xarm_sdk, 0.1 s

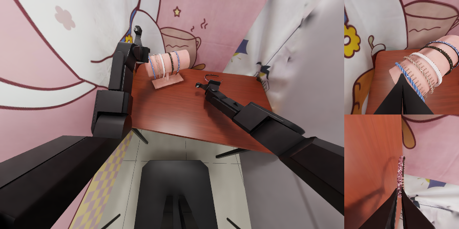R 749 -258 46, 89 -34 -31, 29 -12 95, 9. L 786 175 213, 80 -20 -57, -25 -97 -1, 0. Base. Camera 220 26 523, 50 0 -87, 0 -100 0
right.set_servo_cartesian([748.8, -258.3, 46.0, 108.0, -0.3, 69.1])
right.set_gripper_position(74)
left.set_servo_cartesian([785.9, 174.7, 212.8, -179.0, -55.5, -15.2])
left.set_gripper_position(0)
base.move(0.0, 0.0, 0.0)

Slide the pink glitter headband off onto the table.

right.set_servo_cartesian([748.8, -258.3, 46.0, 108.0, -0.4, 69.1])
right.set_gripper_position(403)
left.set_servo_cartesian([779.1, 177.9, 189.1, -179.9, -52.7, -14.1])
base.move(-0.1, 0.0, 0.0)
